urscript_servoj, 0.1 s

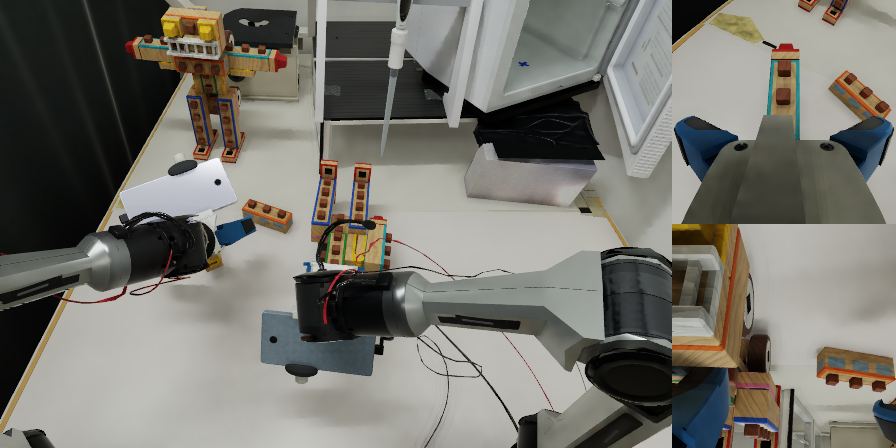R joints 67 91 -56 -47 55 60, 292 -52 99, 62 -8 -78, 12 99 -1, 29. L joints -41 90 -50 57 47 33, 376 170 74, 69 18 -70, 39 -91 15, 29. Camera -136 -16 705, 66 -5 -75, -3 -100 5
servoj([1.1720, 1.5895, -0.9759, -0.8275, 0.9544, 1.0394]) # right
rq_move(204) # right
servoj([-0.7213, 1.5666, -0.8774, 0.9995, 0.8247, 0.5767]) # left
rq_move(203) # left

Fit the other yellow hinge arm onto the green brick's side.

servoj([1.0646, 1.5676, -1.1086, -0.6077, 0.9938, 0.7524]) # right
rq_move(255) # right
servoj([-0.5786, 1.4702, -0.7797, 1.0093, 0.5595, 0.5244]) # left
rq_move(255) # left
